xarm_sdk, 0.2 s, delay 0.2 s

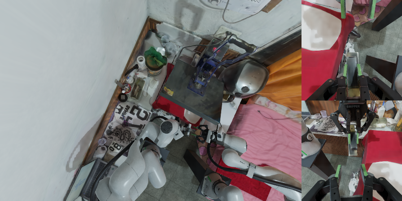R 339 111 194, -17 84 -51, 98 20 1, 50. L 325 234 176, 7 -36 -93, -97 -23 2, 25. Camera 377 489 1319, 3 2 -100, 41 -91 0
right.set_servo_cartesian([339.3, 111.5, 194.5, 179.4, -59.3, 102.2])
right.set_gripper_position(470)
left.set_servo_cartesian([325.1, 234.1, 176.4, 178.6, -21.7, -76.0])
left.set_gripper_position(230)

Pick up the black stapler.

right.set_servo_cartesian([344.8, 133.8, 208.5, 180.7, -60.1, 100.6])
right.set_gripper_position(463)
left.set_servo_cartesian([329.1, 211.8, 198.4, 180.0, -24.8, -77.9])
left.set_gripper_position(4)
